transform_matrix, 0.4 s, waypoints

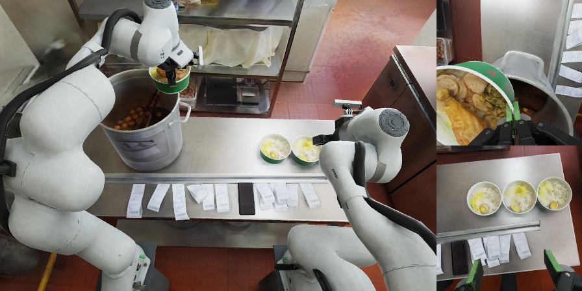R 343 -403 395, 46 -1 -89, 3 -100 3, 87. L 549 172 471, 21 4 -98, -96 -18 -21, 4. Camera -189 -2 1129, 57 -1 -82, 2 -100 2
right matrix: 0.887 0.025 0.462 0.343 0.035 -0.999 -0.012 -0.403 0.461 0.026 -0.887 0.395; gripper: 0.087
left matrix: 0.190 -0.960 0.207 0.549 -0.982 -0.184 0.044 0.172 -0.004 -0.212 -0.977 0.471; gripper: 0.004

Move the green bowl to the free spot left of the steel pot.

left matrix: 0.202 -0.956 0.211 0.548 -0.979 -0.197 0.043 0.323 0.000 -0.216 -0.976 0.471; gripper: 0.000
